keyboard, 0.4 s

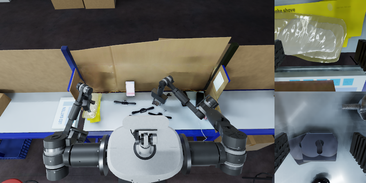R 167 1260 736, -3 100 2, 76 4 -65, 69. L -412 1166 641, -1 100 -2, 0 -2 -100, 80. Camera 1281, -1 83 56, 100 2 0

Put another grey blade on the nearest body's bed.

R> f2 x14
